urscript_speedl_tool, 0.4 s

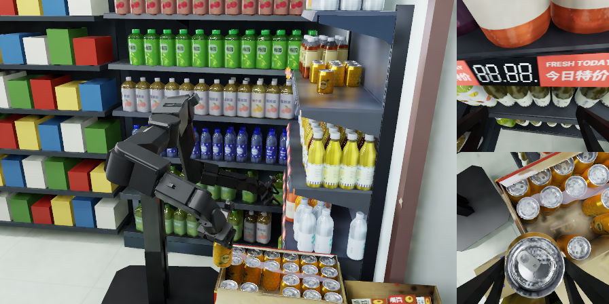R -20 728 1121, 25 89 38, 82 1 -58, 63. L 268 968 1923, 86 51 6, -3 18 -98, 99. Base. Camera 324, 0 34 94, 100 0 0

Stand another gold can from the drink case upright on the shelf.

speedl(in_tool([0.244, 0.035, -0.087, -0.21, 0.21, 0.28]), a=5) # right
rq_move(200) # right
speedl(in_tool([0.000, 0.000, 0.000, 0.00, 0.00, 0.00]), a=5) # left
rq_move(2) # left
set_base([0.000, 0.000, 0.002])
